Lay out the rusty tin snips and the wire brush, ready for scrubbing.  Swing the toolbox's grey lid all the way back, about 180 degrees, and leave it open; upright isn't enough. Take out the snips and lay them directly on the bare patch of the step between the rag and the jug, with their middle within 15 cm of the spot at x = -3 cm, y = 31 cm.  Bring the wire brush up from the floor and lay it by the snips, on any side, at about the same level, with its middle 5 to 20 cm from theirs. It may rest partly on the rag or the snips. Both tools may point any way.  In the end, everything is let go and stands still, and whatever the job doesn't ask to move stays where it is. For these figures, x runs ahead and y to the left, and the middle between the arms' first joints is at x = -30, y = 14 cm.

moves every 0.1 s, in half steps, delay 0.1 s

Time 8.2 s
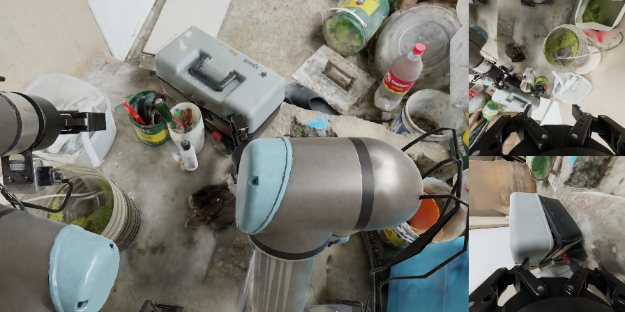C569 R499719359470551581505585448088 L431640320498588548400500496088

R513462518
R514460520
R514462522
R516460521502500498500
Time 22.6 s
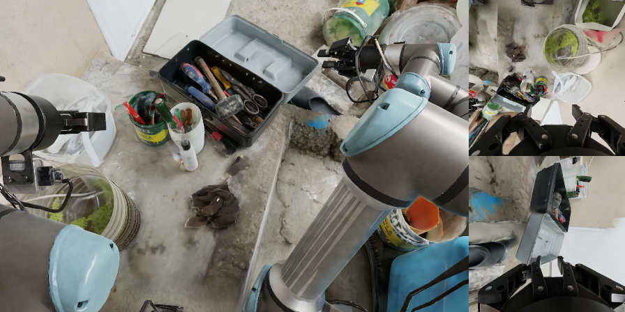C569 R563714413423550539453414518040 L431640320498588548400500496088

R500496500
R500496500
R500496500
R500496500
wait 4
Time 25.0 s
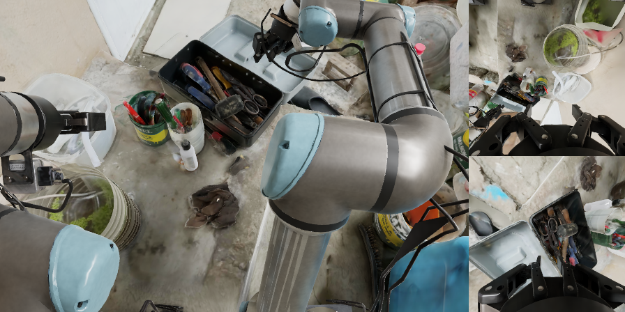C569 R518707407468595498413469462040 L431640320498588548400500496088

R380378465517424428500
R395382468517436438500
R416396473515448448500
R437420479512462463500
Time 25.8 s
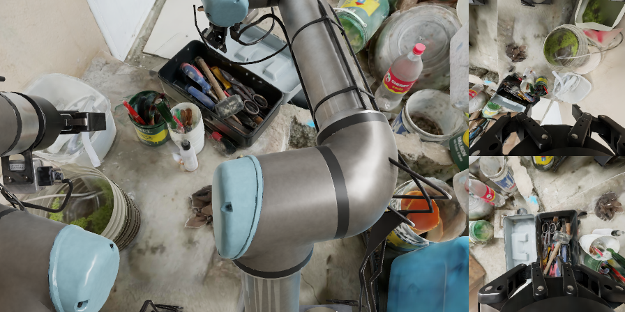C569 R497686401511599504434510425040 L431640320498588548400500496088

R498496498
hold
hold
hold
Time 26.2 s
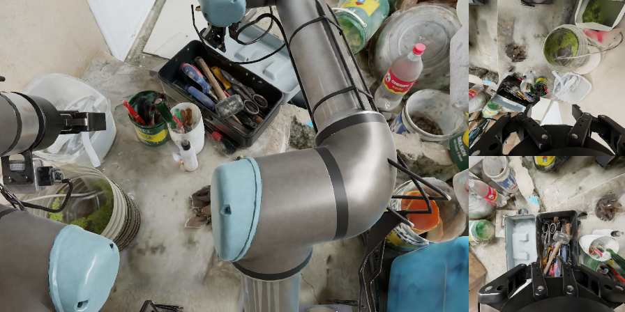C569 R497685401511599505435511425040 L431640320498588548400500496088

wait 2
R503522504
R506572513
R514640522500504498500
R523708524502506498500
R530750519501508496500
R526704509502508498500
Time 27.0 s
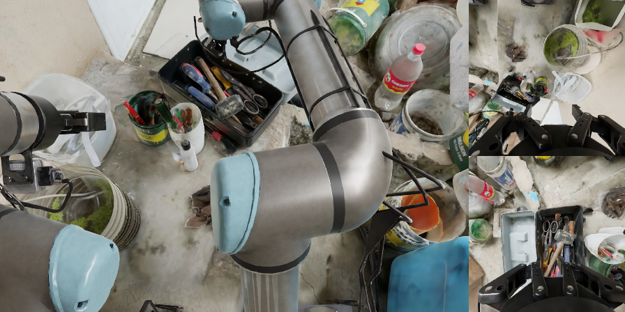C569 R498698403512599506434512426040 L431640320498588548400500496088

R526692499502506498500
R523652494
R517608493
R511570494
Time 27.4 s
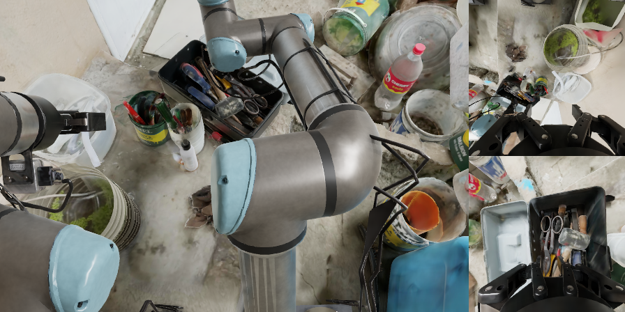C569 R501721404513599506432514428040 L431640320498588548400500496088

R508540497
R504522499
R504512499
hold
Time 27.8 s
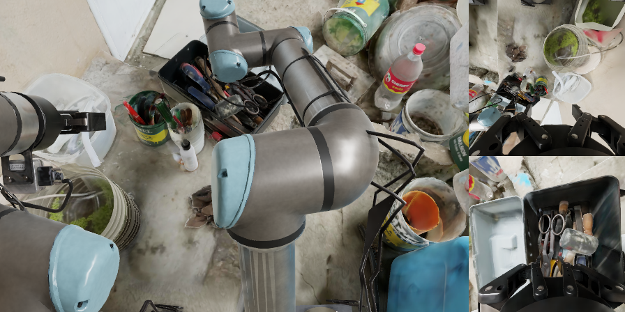C569 R502728403513599506432514428040 L431640320498588548400500496088

hold
R500494500
R500494500
R498494500
R498494500
R498494500
R498494500
R498494500
R498492502
R498492502
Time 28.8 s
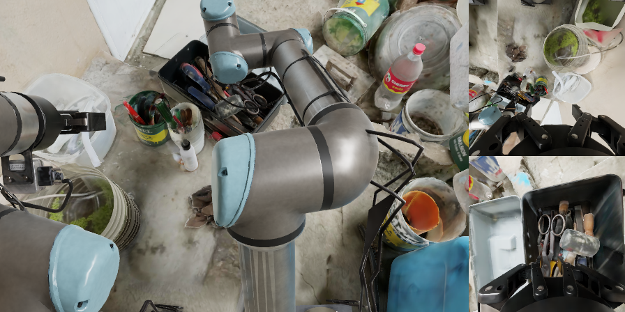C569 R502729403513599506432513428040 L431640320498588548400500496088

R498494502
R500496502
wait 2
R500510502
R502522502
R505534503
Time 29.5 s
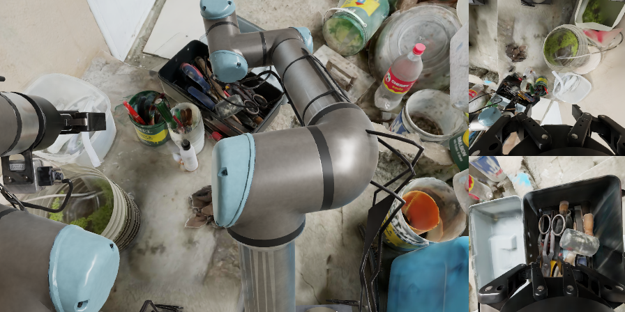C569 R502729403513599506432513428040 L431640320498588548400500496088

R504536501
R506536501
R506534501
R506532501
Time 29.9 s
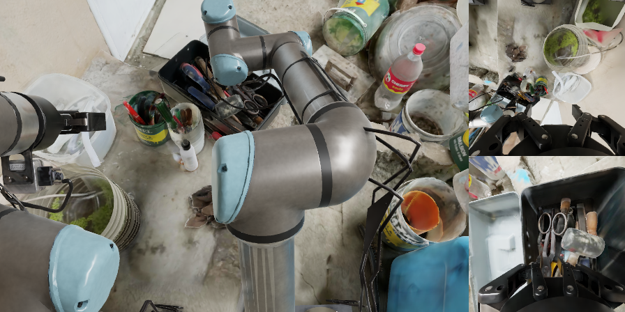C569 R502732403513599506432514428040 L431640320498588548400500496088

R504530501
R504524499
R504522499
R502516500
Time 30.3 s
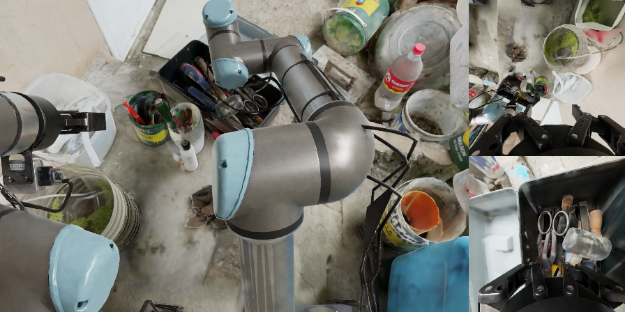C569 R503735404513599506432514428040 L431640320498588548400500496088

R502512500
R502508498500502498460
R502506498500502498460
R502504498500502498460
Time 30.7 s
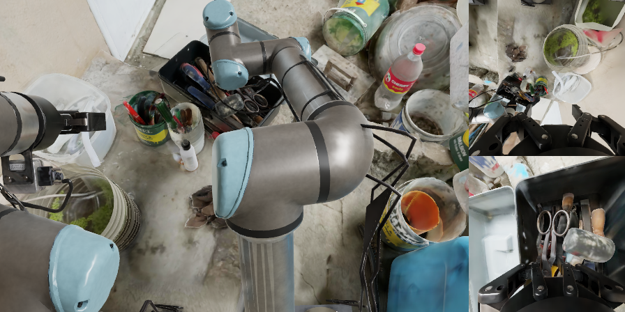C569 R503736404513599506432514428040 L431640320498588548400500496088

R502504498
R500504498500500500469
R500504498498500500469
R500504498498500500469
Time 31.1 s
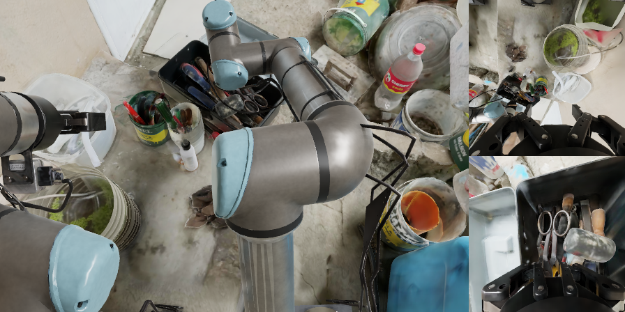C569 R503737404514599506432514428032 L431640320498588548400500496088

R500504498
R500504498
R500504498
R500504498
R497492496
R495480497
R493468495
R493458495
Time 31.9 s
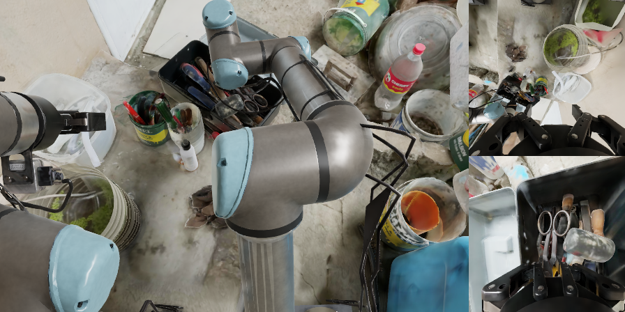C569 R503736403514599505432514428032 L431640320498588548400500496088

R492448499
R492444499
R492444499
R492450499
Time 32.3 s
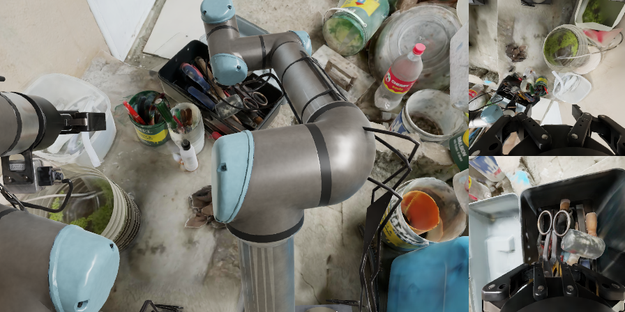C569 R503732403514599505432513428032 L431640320498588548400500496088

R494450501
R494450501
R496448501
R496446501
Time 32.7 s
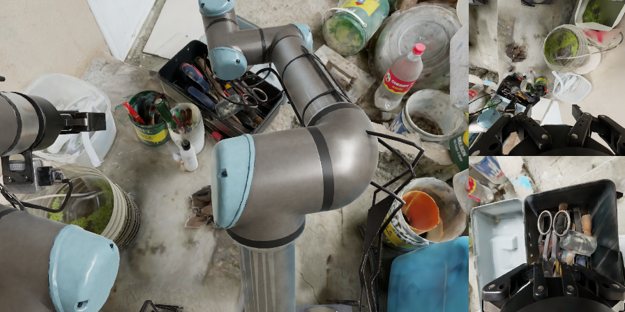C569 R502726403514599505432513428032 L431640320498588548400500496088

R498444502
R498442502
R498442502
R498448502
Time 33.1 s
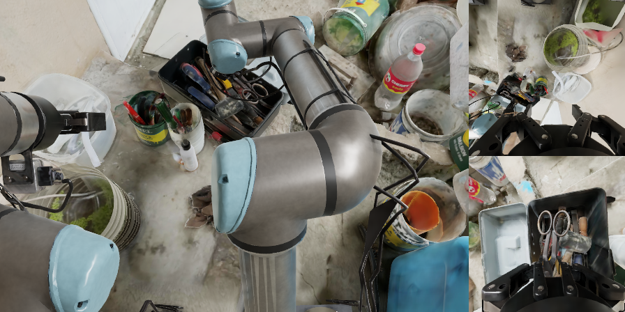C569 R502720403514599505432513428032 L431640320498588548400500496088

R498462502
R498472502
R498482502
R498488500
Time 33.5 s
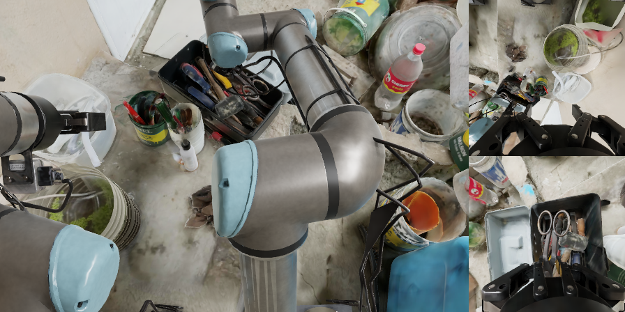C569 R502716403514599505432513428032 L431640320498588548400500496088

R498490500
R498492500
R498492500
R498494500
R498494500
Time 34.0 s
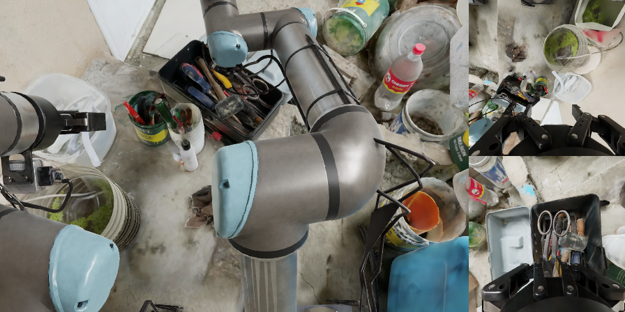C569 R502715403514599505432514428032 L431640320498588548400500496088

R498496500
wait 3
R500494490
R502480457500508502490
R504464408498514502490
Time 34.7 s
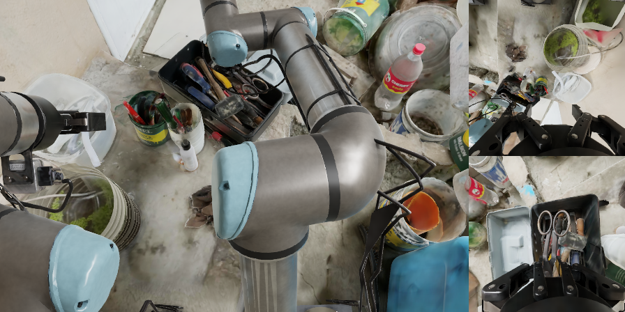C569 R501714402514599505432514428032 L431640320498588548400500496088

R507446346496524503490
R511436289494532503490
R515436235492540503490
R513452282492532503490
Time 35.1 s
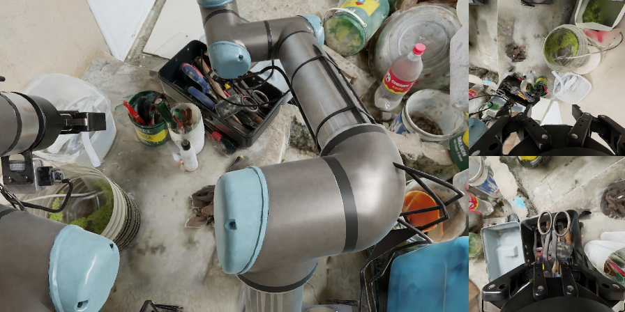C569 R502708387513599503425512435032 L431640320498588548400500496088

R517464259492536503490
R523478244492538501490
R519488293492530501490
R521498279492532501490
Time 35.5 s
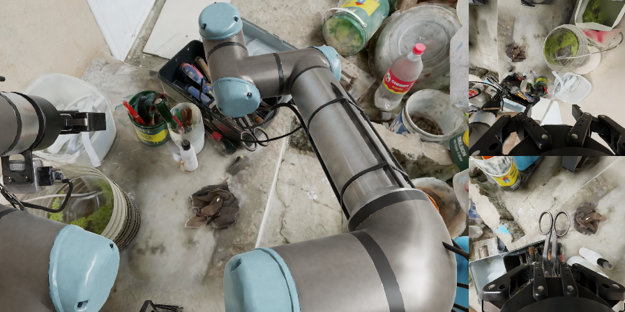C569 R504702357512599499416509446032 L431640320498588548400500496088

R522508285492530501490
R522516295494528499490
R518516330494524499490
R513516384496516499490
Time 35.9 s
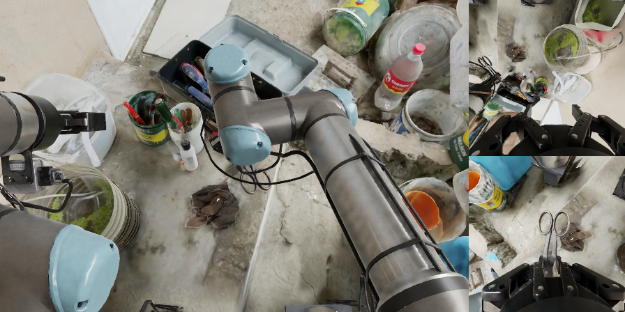C569 R506702332511599494410508457032 L431640320498588548400500496088

R510512429498510500490
R505508462
R503506481
R503504491
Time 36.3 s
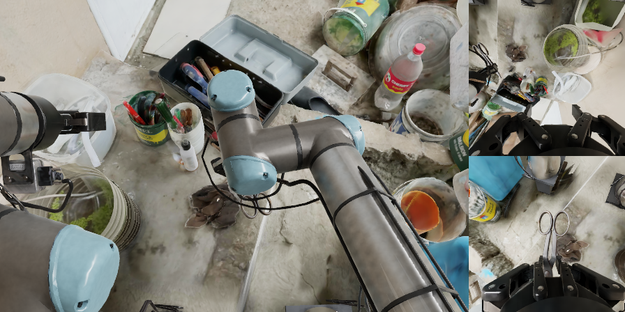C569 R508704321511599493408507462032 L431640320498588548400500496088

R501502496
hold
hold
hold
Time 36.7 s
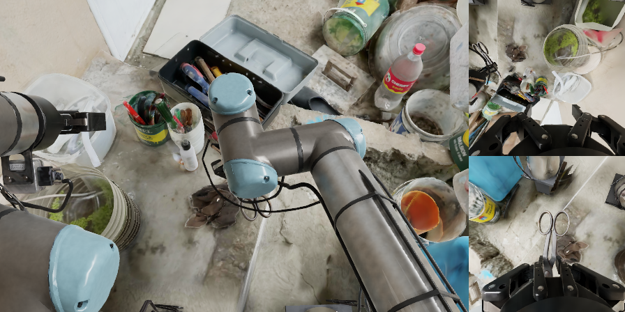C569 R508704320511599493408507462031 L431640320498588548400500496088

R489510498
R455532488498504500490
R407566470498508500490
R355604441496514503490
R315636408496518503490
R345614416496516503490
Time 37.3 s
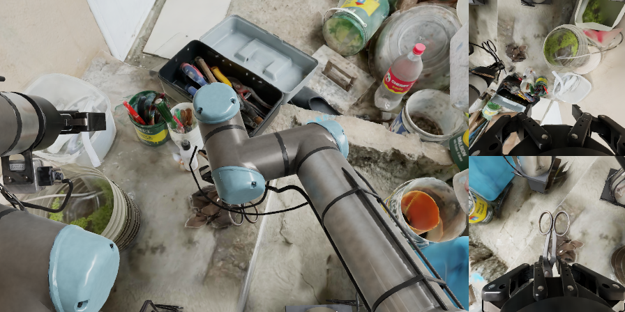C569 R498710317510599492406506465031 L431640320498588548400500496088

R333626388496518501490
R337632363496518501490
R371606385496514501490
R377610370496514499490
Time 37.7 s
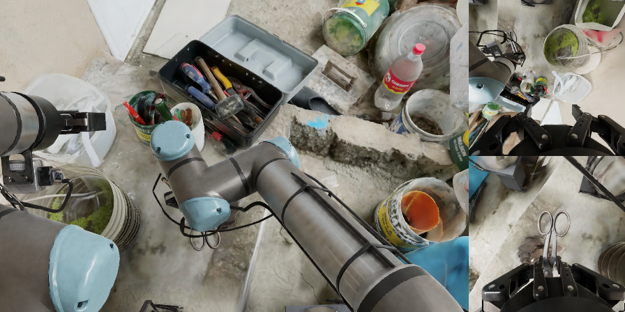C569 R478725304508599490404505472031 L431640320498588548400500496088

R396600373496514499490
R417584387496512499490
R442560417498508498490
R466538447
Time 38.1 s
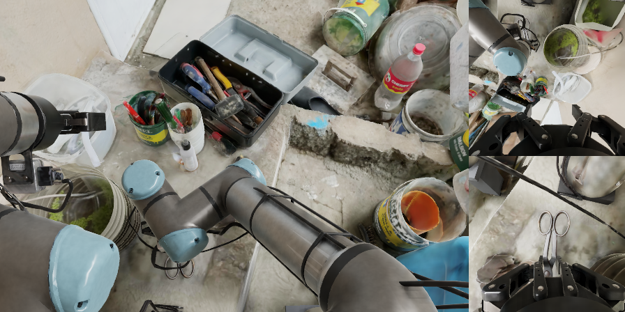C569 R465737290508599488403505478032 L431640320498588548400500496088

R482522471
R491512485
R497506492
R499504496
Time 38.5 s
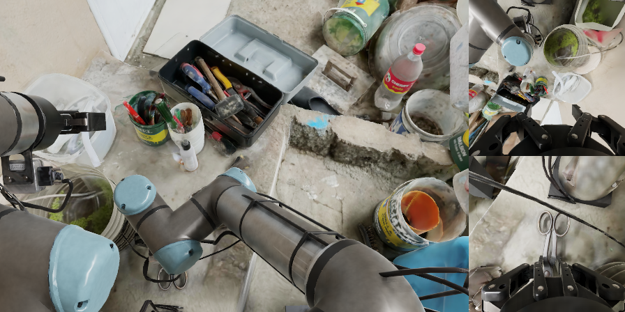C569 R461740285508599488402505479032 L431640320498588548400500496088

hold
hold
hold
R501498504
R501498504
R501498504
R501498504
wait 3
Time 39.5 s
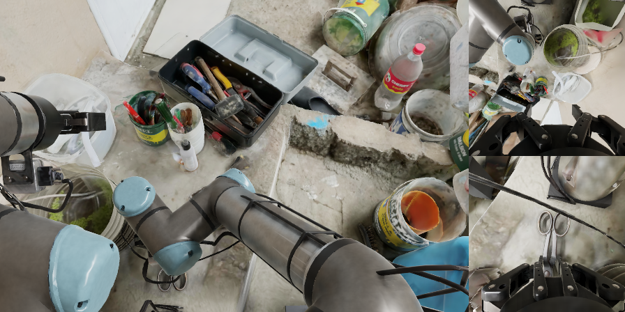C569 R461741285508599487402505479032 L431640320498588548400500496088

R500502502
R500506502
R500506502498500500517
R500506502500500500517
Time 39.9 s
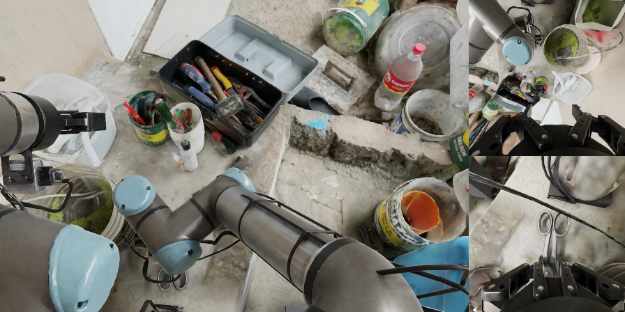C569 R461741285508599487402505479032 L431640320498588548400500496088

R500502500500500500517
R500500500500500500517
R500488500500500500512
R500476500
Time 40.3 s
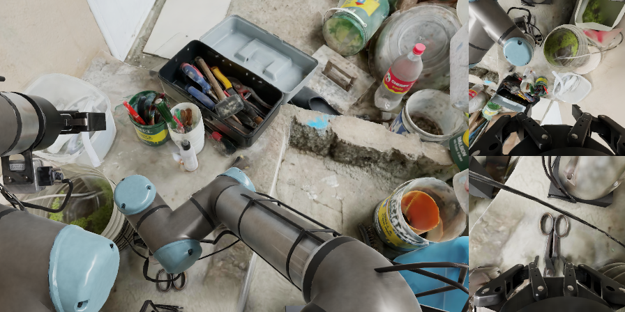C569 R461741285508599487402505479048 L431640320498588548400500496088

R500464500
R500456500
R500454500
R504454499
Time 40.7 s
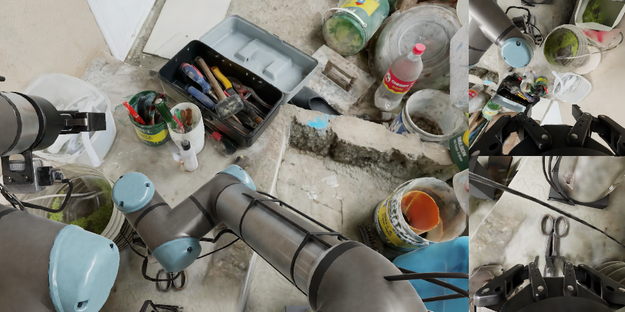C569 R462738285508599487402505479048 L431640320498588548400500496088

R508454499
R512454500
R514452499
R516452499
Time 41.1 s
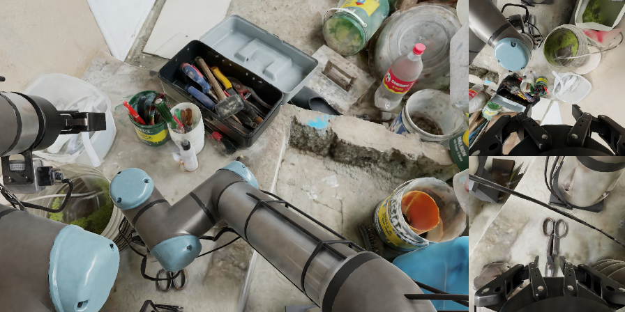C569 R462732285508599487402505479048 L431640320498588548400500496088

R516452499
R518452501
R514462499
R510474500
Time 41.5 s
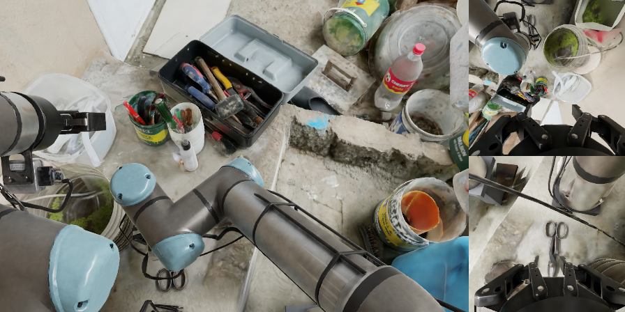C569 R464727285508599487402505479048 L431640320498588548400500496088

R506484499
R504492499
R502496500
hold
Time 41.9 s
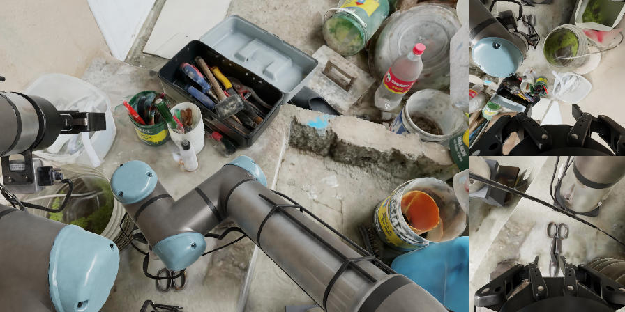C569 R465724285508599487402505479048 L431640320498588548400500496088

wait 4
R507504507
R531508525502502498500
R568514551503506495500
R614520581503508491500
